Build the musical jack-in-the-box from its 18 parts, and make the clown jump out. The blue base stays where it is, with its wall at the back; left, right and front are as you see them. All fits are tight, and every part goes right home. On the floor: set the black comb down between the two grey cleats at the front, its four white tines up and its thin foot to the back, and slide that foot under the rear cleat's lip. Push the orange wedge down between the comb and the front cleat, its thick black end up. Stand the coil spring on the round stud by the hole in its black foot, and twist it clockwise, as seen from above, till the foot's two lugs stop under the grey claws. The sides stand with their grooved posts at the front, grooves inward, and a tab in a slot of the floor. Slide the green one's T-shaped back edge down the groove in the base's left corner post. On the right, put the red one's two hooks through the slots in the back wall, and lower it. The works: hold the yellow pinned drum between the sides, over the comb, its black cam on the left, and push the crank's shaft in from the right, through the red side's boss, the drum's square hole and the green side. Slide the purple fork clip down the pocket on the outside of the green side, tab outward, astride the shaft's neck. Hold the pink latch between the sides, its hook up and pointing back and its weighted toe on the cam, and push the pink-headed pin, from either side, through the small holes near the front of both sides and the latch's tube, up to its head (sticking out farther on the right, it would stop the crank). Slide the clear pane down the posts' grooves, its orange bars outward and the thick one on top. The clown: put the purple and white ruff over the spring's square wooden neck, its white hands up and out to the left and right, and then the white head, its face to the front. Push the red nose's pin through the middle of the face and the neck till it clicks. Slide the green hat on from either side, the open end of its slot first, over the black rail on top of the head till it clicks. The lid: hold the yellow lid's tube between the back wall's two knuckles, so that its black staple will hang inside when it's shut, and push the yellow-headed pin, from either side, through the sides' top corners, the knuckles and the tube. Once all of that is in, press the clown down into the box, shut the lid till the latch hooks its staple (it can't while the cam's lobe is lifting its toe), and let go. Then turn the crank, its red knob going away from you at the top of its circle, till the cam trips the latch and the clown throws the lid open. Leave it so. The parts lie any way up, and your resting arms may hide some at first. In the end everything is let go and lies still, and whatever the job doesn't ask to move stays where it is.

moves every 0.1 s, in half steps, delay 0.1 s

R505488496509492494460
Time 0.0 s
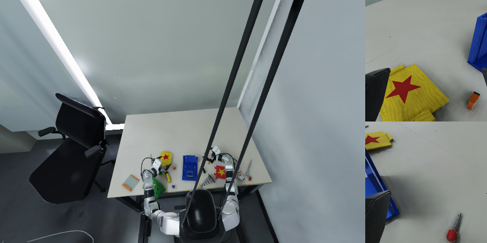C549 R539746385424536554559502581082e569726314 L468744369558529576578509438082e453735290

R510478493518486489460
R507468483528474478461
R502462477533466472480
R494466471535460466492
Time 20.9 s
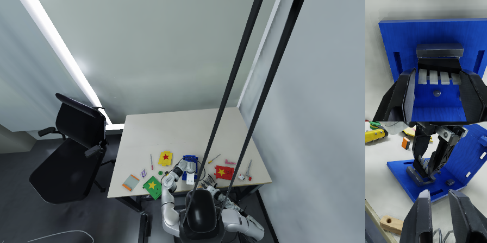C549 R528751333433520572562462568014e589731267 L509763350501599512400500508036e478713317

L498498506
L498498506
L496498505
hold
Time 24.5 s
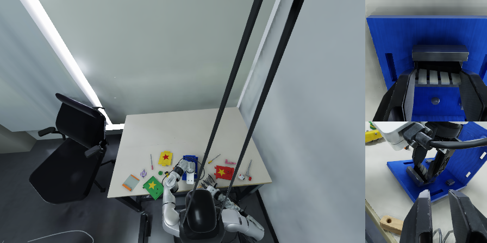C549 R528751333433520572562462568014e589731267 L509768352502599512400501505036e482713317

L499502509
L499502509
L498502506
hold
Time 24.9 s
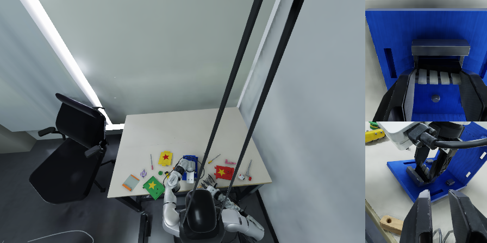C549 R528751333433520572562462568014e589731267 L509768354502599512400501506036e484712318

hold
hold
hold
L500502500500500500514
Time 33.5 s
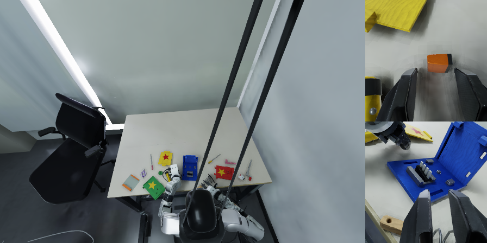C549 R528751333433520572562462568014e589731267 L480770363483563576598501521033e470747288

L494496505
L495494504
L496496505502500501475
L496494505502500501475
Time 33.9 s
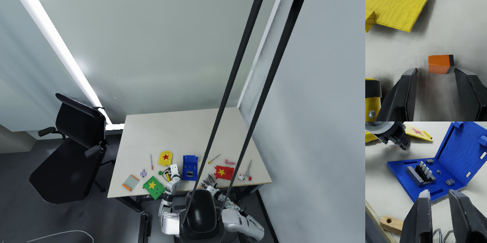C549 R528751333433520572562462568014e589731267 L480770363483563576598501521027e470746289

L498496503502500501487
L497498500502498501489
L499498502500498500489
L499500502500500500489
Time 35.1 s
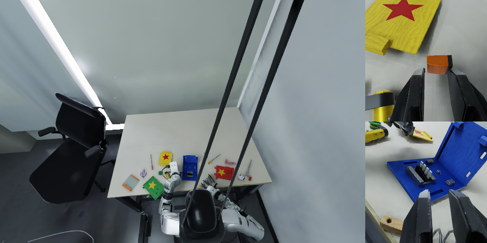C549 R528751333433520572562462568014e589731267 L479760364482562576598502521019e470745292

hold
hold
hold
hold
hold
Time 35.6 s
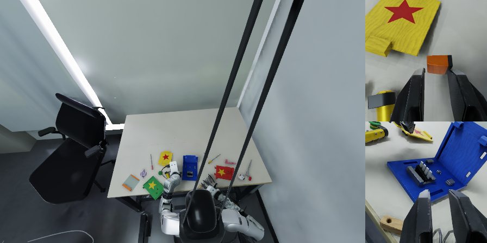C549 R528751333433520572562462568014e589731267 L479759364483562576598502521019e470745292

R510498520490502497523 L508492503512504501490
R523498539479504495523 L510486507521510505490
R530498554460500491512 L533464512535522510490
R532500555445496490500 L555448516542530513490
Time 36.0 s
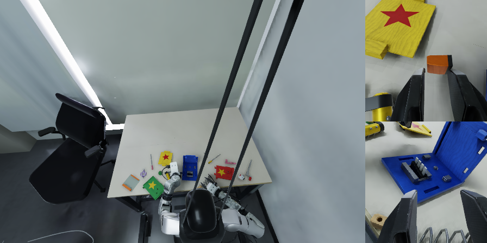C549 R530751337434527570561465571036e591729271 L480758364485557581599501517019e469745291

R526502539438492494500 L581438512545538513490
R521506522435492497500 L594438507543540512490
R518502513435492505500 L601442497542542511490
R516496509434492509500 L607446489542544511490
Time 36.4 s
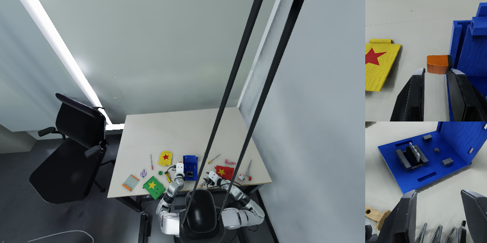C549 R534751344432552552555488583036e593724284 L494749366502535594600505495019e467745290

R510484510437492519500 L602452478540546509490
R507474510440494525500 L598458470539546511490
R502468511441496534500 L588468460536548511490
R497456515445498539500 L580476454535550510490
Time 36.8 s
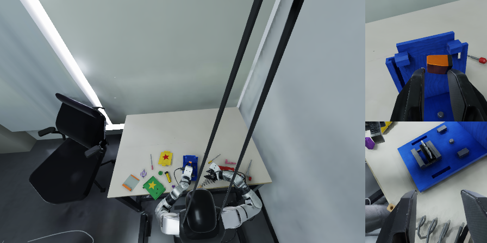C549 R534748345424559527549524584036e591720295 L512741363528515595594514470019e466744290

R492450521451498546500 L558484458529544508490
R491446526456498550500 L543492462521536508490
R495452531461500553500 L518500479511520505490
R497454535466502554500 L507500490506508502490
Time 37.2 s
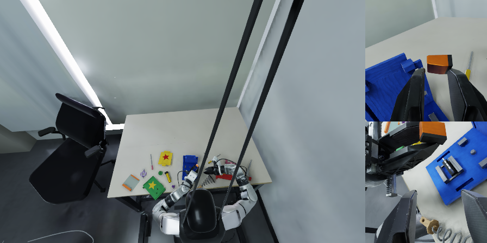C549 R532741348410542510535559573036e587719303 L522739356551503586583524450019e462743289

R501466533473502547500
R505480531480504538500 L496502502
R506488522492502521500 L496502502
R504488515499502512500 L496502502
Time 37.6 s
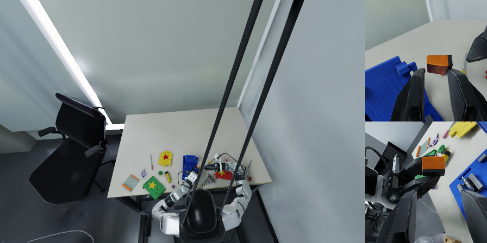C549 R532738352402519504518578561036e582720308 L523739355553502585582525448019e462743289

R503486510
R500484507
R500484507
R500486507
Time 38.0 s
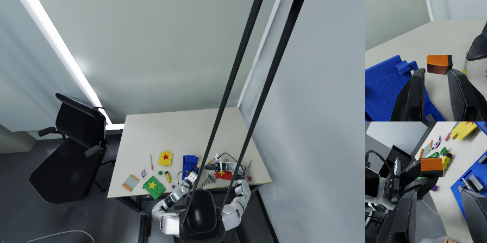C549 R532738352402517505516579560036e581720309 L523739355553502585582526448019e462743288

R500486507
R501490506
R500492503
R499496502
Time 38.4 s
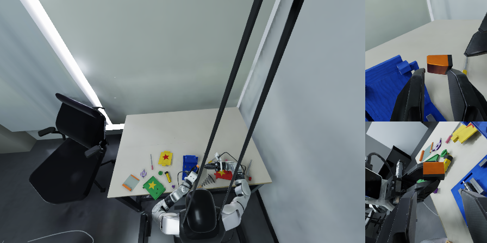C549 R532737353401516505516578561036e581719309 L523739355553502585582526449019e462743288

hold
hold
hold
R489500502501500498500
R479500502
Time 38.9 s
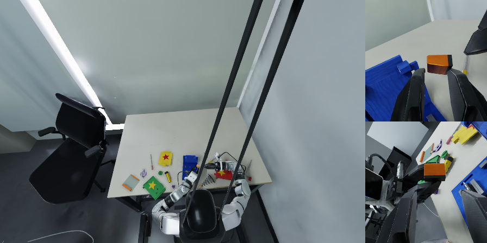C549 R532737353401516505516578561036e581719309 L523739355553502585582526449019e462743288

R473500503502500497500
R479500502
R482502501
R483502500
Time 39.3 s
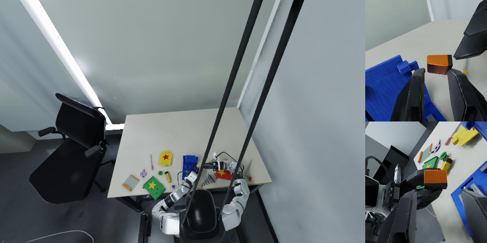C549 R528737354402517506517577562036e580720310 L523739355553502585582526449019e462743288

R486502499
R487502501
R484504501
R487502501
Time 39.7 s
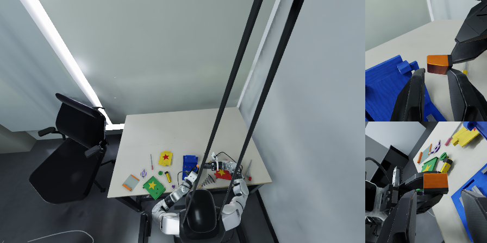C549 R526737354402517506517577562036e579721310 L523739355553502585582526449019e462743288

R493500500
hold
hold
hold
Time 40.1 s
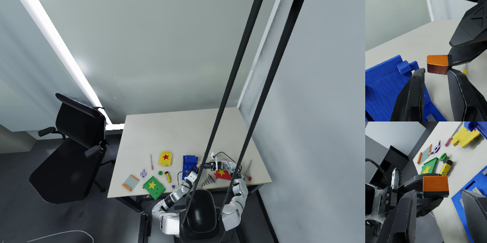C549 R525737354402517506517577562036e579721311 L523739355553502585582526449019e462743288

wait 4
R496502499502502501500
R492502501
R490502500
R489504502
R493502500
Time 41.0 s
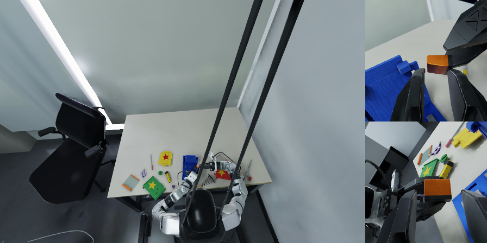C549 R523737354402517506517576562036e578722311 L523739355553502585582526449019e462743288

hold
R502502501502502501473
R503502500500502500473
R503502500500502500486
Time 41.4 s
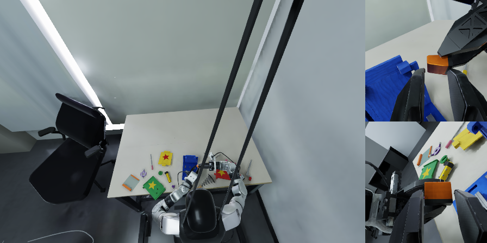C549 R522737355402517507517576562024e578722311 L523739355553502585582526449019e462743288

R501502498500500500488
R501502498500500500488
R500502500500500500488
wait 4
L500500500500500500514
